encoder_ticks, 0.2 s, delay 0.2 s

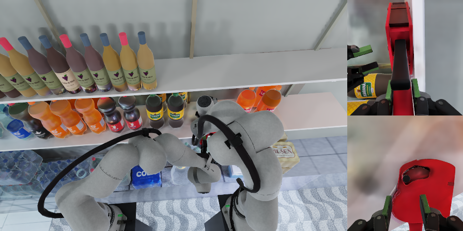R joints -110 -20 126 -141 -3 166 47, 533 -260 97, 29 -20 -93, -42 -91 7, 41. L joints -46 64 -27 -101 137 85 -59, 428 -232 21, 98 -18 -1, -1 0 -100, 25. Camera -126 -9 1116, 57 -3 -82, -8 -100 -2
792,1824,3479,441,2013,3935,2588,41,1530,2781,1737,898,3607,3012,1380,25

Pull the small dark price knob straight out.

657,1778,3588,439,2061,4057,2543,41,1530,2782,1737,899,3607,3012,1380,0
